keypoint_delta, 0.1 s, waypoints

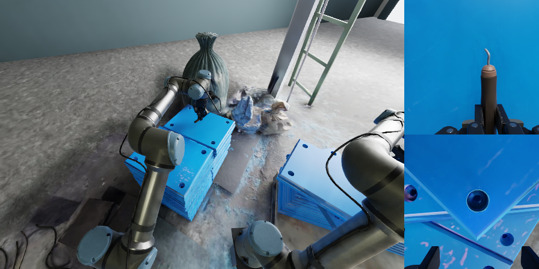R 915 701 417, -2 100 0, -11 0 99, 87. L -4 752 849, -5 100 -5, 73 0 -68, 17. Camera 1236, 1 73 68, 100 -1 0

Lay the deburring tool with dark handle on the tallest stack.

R500500501501499494499501502 L501502501488500511513500488
